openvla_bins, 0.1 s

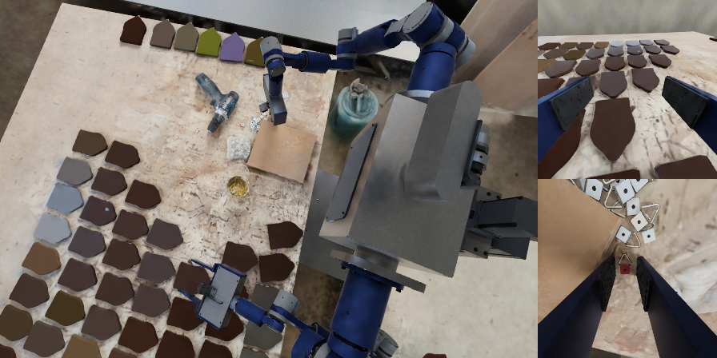R 19 -247 1060, -1 21 98, -25 -95 20, 24. L -245 302 841, -86 -26 44, 37 -91 18, 86. Camera 1001, 0 -20 -98

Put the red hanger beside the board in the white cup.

128 128 128 128 128 128 65 128 128 128 128 128 128 255
